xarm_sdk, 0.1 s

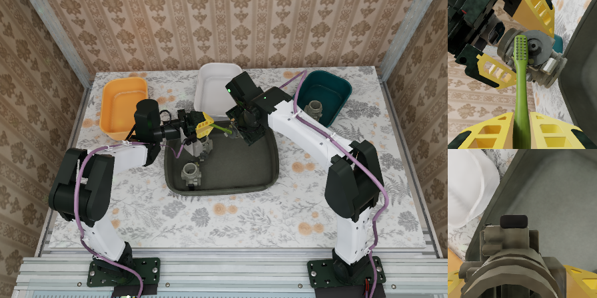R 377 -31 168, 38 22 -90, -70 -57 -43, 59. L 382 62 184, 27 -95 -13, -28 5 -96, 12. Camera -154 -19 956, 50 4 -86, 1 -100 -5
right.set_servo_cartesian([377.2, -30.9, 168.3, -154.4, -3.7, -52.9])
right.set_gripper_position(531)
left.set_servo_cartesian([381.6, 62.1, 183.9, -97.9, -14.7, -162.0])
left.set_gripper_position(107)

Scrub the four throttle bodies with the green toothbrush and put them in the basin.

right.set_servo_cartesian([377.1, -30.9, 168.4, -154.3, -3.7, -52.9])
right.set_gripper_position(159)
left.set_servo_cartesian([373.6, 68.1, 156.1, -103.7, -22.8, -159.8])
left.set_gripper_position(0)
